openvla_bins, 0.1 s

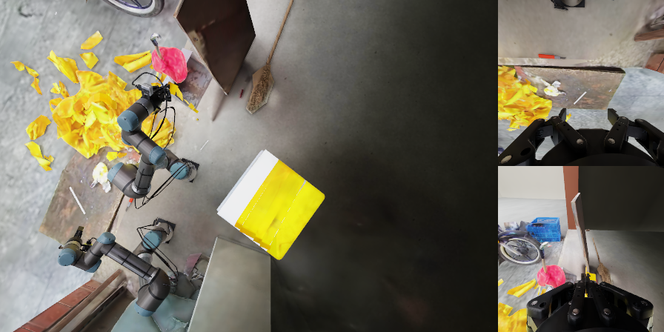R -396 -383 1182, 31 -68 67, 93 37 -5, 3. L -1034 422 1480, -44 -10 89, -33 94 -5, 88. Camera 2109, 0 -4 -100

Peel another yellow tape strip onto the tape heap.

106 125 136 126 126 117 0 128 128 128 128 128 128 255
